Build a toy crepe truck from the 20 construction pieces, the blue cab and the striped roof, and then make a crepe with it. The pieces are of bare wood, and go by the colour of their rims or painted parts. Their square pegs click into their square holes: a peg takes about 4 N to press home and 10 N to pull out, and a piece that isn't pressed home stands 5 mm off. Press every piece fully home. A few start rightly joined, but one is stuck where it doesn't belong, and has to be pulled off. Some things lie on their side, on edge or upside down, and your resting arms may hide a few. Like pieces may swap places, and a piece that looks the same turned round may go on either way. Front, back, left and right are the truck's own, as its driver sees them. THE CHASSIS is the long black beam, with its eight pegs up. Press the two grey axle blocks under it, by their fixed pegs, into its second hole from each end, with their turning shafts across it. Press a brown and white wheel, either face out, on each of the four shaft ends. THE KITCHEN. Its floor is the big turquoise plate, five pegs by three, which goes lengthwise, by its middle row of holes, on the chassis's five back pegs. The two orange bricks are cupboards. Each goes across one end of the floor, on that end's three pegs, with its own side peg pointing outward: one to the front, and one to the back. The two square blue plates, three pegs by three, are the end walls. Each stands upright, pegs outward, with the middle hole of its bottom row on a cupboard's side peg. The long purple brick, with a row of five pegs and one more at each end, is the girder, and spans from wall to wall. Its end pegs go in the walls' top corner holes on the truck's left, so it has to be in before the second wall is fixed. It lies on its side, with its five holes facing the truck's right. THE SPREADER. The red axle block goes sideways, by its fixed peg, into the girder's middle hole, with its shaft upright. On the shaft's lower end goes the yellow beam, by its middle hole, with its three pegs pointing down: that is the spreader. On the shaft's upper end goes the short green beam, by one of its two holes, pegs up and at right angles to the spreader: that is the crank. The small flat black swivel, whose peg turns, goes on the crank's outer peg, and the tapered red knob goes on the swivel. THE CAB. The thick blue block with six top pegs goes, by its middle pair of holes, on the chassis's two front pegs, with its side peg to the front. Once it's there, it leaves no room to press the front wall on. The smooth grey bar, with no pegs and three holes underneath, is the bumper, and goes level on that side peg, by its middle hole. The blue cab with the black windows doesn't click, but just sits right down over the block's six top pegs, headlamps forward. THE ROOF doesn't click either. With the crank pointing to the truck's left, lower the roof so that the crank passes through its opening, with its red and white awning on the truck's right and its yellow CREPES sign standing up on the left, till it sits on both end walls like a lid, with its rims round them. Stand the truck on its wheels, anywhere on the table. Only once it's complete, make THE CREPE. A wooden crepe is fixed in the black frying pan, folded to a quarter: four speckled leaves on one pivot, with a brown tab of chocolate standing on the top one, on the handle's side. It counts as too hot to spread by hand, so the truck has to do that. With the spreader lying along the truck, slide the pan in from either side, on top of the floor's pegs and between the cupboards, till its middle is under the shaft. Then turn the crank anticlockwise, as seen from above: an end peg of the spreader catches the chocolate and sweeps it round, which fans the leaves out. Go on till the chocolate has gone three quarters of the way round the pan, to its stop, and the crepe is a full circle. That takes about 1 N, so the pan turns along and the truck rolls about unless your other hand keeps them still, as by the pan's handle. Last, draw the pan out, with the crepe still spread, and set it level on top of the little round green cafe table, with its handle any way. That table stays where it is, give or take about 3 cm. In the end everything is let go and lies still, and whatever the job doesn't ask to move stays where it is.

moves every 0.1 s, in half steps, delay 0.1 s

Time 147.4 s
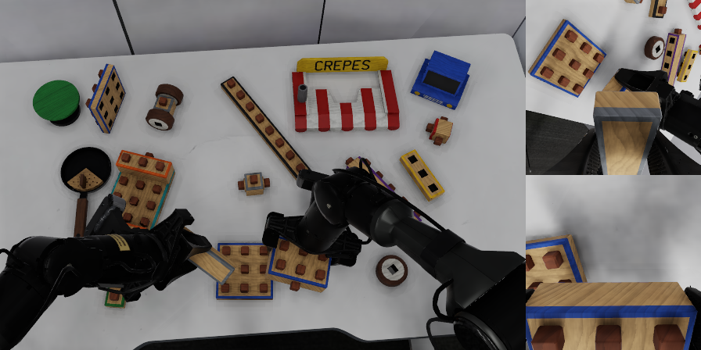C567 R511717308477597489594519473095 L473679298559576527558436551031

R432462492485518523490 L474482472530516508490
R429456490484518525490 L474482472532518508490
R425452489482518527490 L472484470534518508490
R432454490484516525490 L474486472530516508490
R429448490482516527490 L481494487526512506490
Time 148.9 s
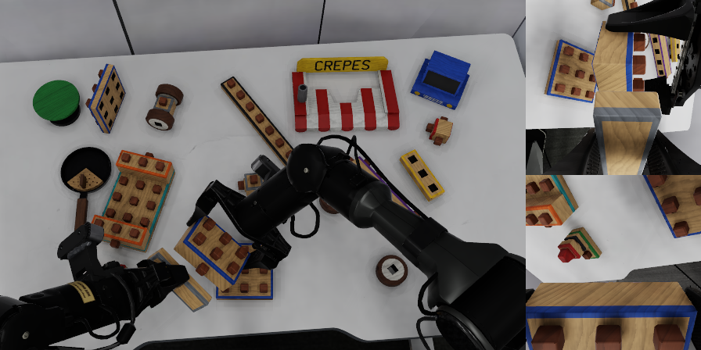C567 R480698305439576479571541443095 L468677291561570537568430522031

R474468492493502512490
R477468491493502512490
R477470491493502512490
R476468493493502512490
R480470493495500510490
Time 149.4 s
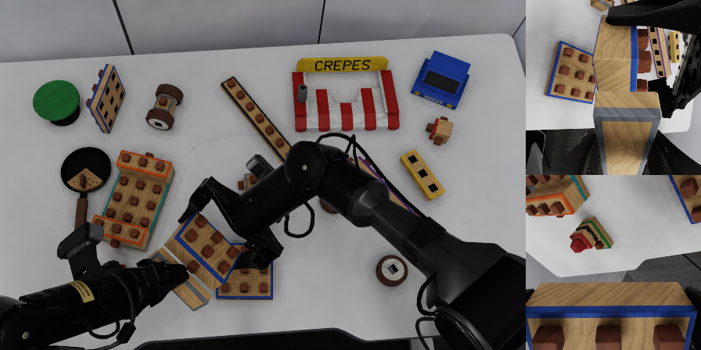C567 R477695305435573478568543440095 L468677291561570537568430522031

R484476493496500508490
R486480493496498506490
R488482493496498506490
R490482493496498506490
R490482493498500506490
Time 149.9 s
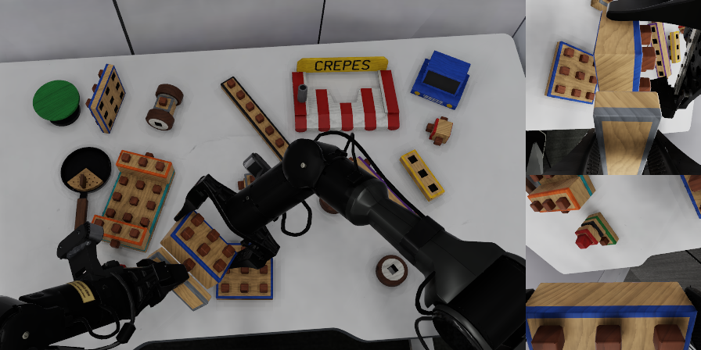C567 R476694305435572477568543440095 L467677291561570538568430522031

R492484494
R494488496
R498490498
R500492500
R500494500
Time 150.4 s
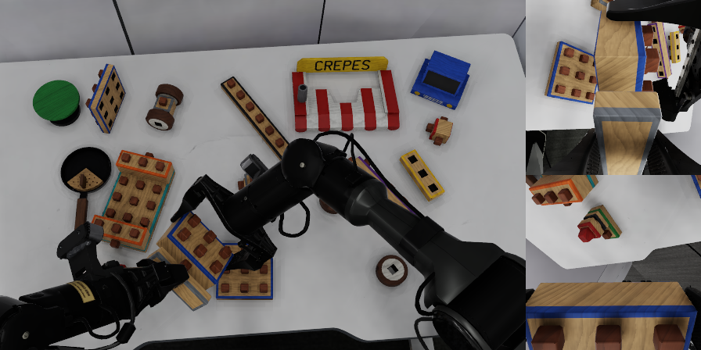C567 R475693304433571477567543440095 L467677291561570538568430522031

R500496500
hold
hold
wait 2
L500502506
L499504510498500500490
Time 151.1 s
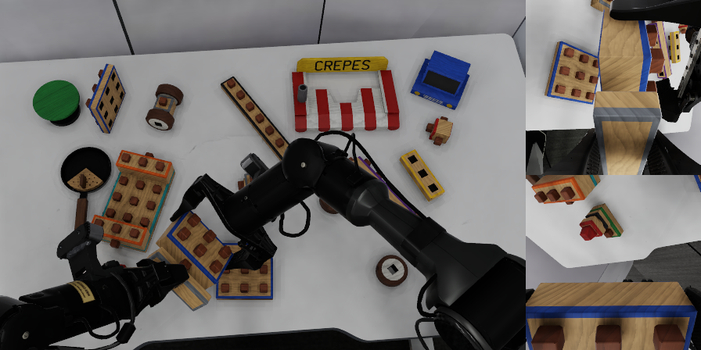C567 R475693304433571477567544440095 L467677291560570538568430522031

L499506514
L503506510
L507504508
L508502504
L508502504
